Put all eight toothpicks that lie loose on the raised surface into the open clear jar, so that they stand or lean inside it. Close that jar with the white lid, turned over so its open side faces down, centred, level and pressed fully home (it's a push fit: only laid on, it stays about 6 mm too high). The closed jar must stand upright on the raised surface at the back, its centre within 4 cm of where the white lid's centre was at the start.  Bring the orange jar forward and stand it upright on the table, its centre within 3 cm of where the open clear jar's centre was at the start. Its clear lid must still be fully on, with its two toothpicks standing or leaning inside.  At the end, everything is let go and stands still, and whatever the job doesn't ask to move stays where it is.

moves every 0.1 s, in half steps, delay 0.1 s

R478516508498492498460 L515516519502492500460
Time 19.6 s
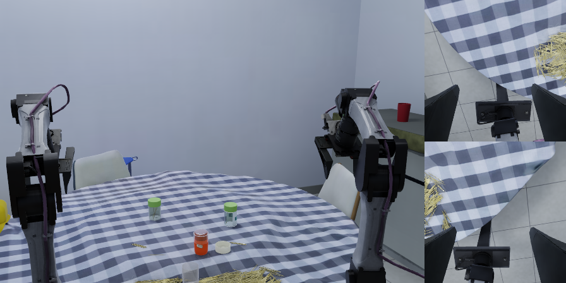C514 R596599548495590543599498516087 L386597518493589546599501513087

R456530517496482497460 L530534538504484503460
R444538519494478497460 L539542543502478502467
R440540520494476497481 L540540540504470503490
R437546523495476495489 L537538541505466505494
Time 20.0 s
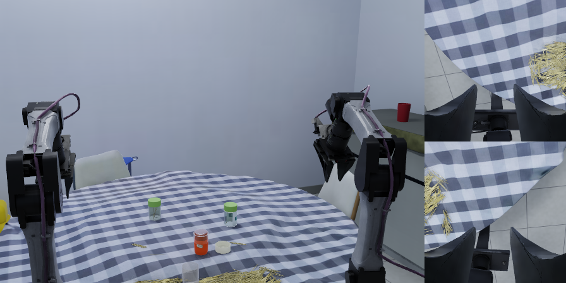C514 R590604551492591541597497525035 L391603525491588546599501517041

R435548525493474495500 L537544543505464505500
R454536516494480497500 L523530530503470505500
R454536518495480495500 L520534534501468504500
R448538519497478495500 L527540543503468507500
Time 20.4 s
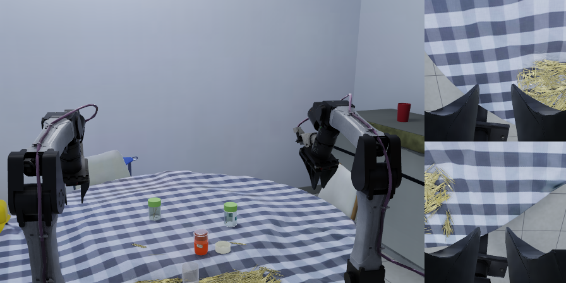C514 R581610554489592536593497537029 L398609531484587547596502529038

R435546523495472495500 L536550551505466507500
R452538516493478495500 L524540535503472505500
R451538516495478495500 L520538536503470505500
R444538521497476495500 L525536543505468507500
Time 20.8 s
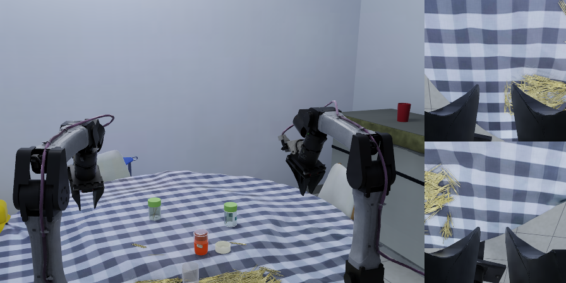C514 R573616558487594533588496547029 L404616538477586546592504540038

R433546523495472495500 L535546553505468507500
R452538516494478497500 L525534543507474505500
R452536518494478497500 L522526547511472506500
R446534521496476497500 L526524549513470508500
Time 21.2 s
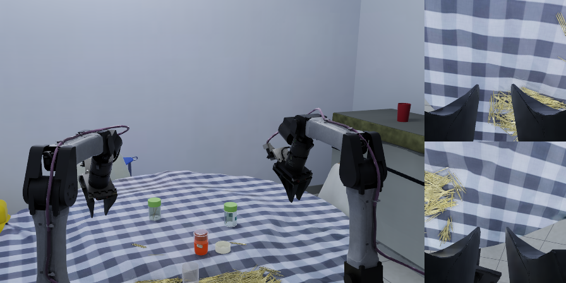C514 R565622562486595528582495557029 L410625545470586542587505550038

R429542524496470497500 L536534559511468508500
R441526522500476500500 L527520552511474506500
R441518526502476500500 L525514553515472505500
R434514531504474503500 L528512560517470507500
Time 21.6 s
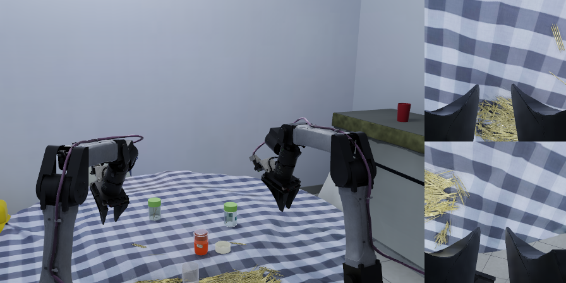C514 R558630564486597522574496567029 L416633551463585538580508559038

R421526533502470502500 L539524568515470507500
R437522523500474502500 L528522550511476506500
R437522523499474504500 L526522549511474506500
R432520529499472504500 L529518554515472507500
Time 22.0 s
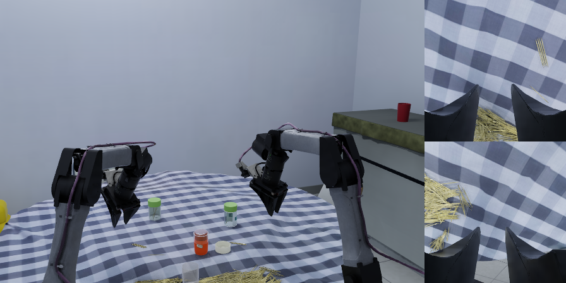C514 R550636568486597518566495575029 L421639558457583536573508568038

R420528529499468504500 L541526566517470507500
R434524517497474504500 L532524548513476506500
R434526515495474503500 L530522550513476506500
R431524520497472504500 L527516554515474507500
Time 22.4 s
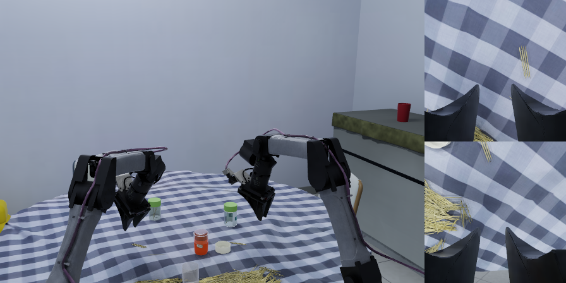C514 R541641573485598515556496583029 L428645566452581532564508576038

R425528521497470504500 L532520559517474507500
R437528511496474501500 L527522545513480506500
R445522511496478501500 L515510529513486506500
R452514510497482504500 L505494519511492504500
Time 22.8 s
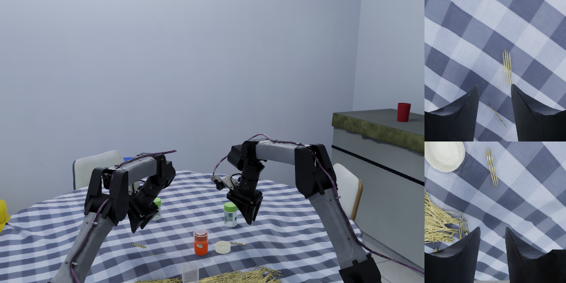C514 R532647577485598511546497589029 L433651572447580529556507583038

R456512510499482506500 L500484512511494504500
R459510505497484506500 L498486510510498504500
R463508504497486504500 L499490508505498505500
R465508502497488504500 L497492504503498507500
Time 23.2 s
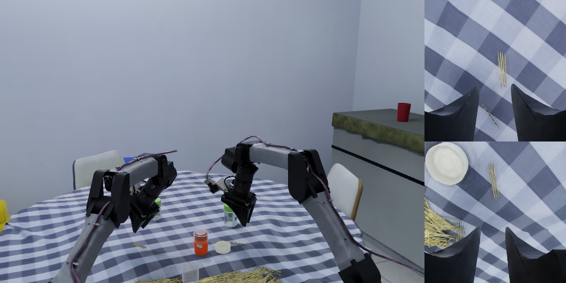C514 R528649579485598509541497591029 L433650573446579530554505584038

R465508500497488504500 L499492506505500505500
R467508500497488504500 L501498504
R467510502497488506500
R472508499499490506500
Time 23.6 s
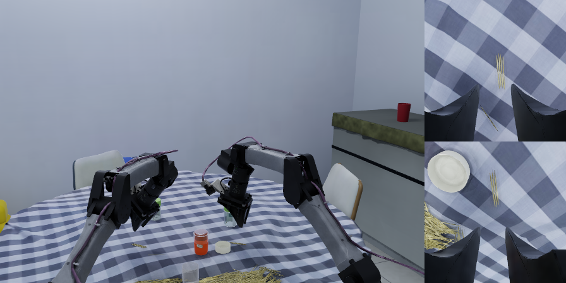C514 R525651581485599508537498593029 L433649574444577531553504585038

R476504496499492506500
R479500492497494504500
R481500493497494504500
R481500495499494506500
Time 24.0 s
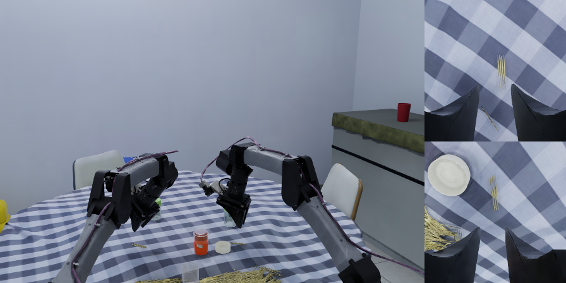C514 R524651581485599508536498593029 L433650574444577531553505585038

R483502495497494506500 L500496500
R485502493497496504500 L500494500
R489502496 L502494500
R494502497 L502492502
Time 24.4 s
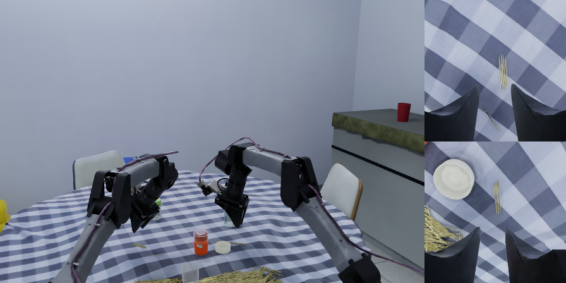C514 R523651581483598507534499594029 L432650573444577530553506585038

L502492502
L502492502
L502492502
L502492502
L502492502
L502492502
L502492502
L502494502
L502492502
L502494500
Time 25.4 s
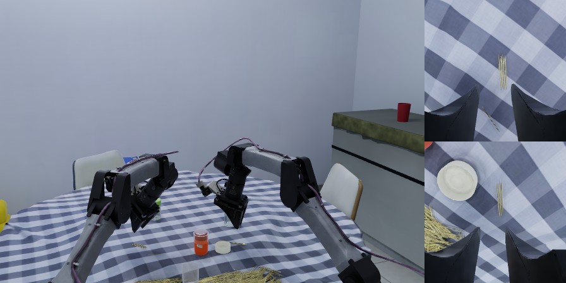C514 R522652580483598506533500594029 L433650574444577530553506585038

L502496500
hold
R502496502
R500496502
R500496502
R500496502
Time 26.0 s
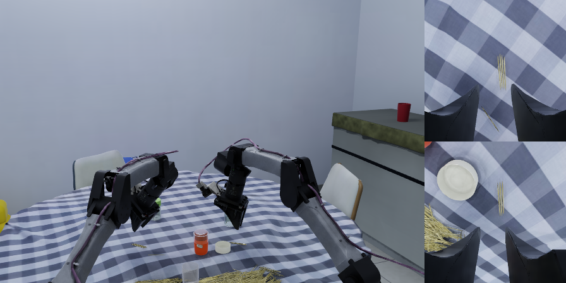C514 R522652580483598506533500594029 L433649574444577531553505585038

R502496502
R502496502
R502496502
R500496502
R497520508 L495526507494502491500
R491542515 L489548514487506481500
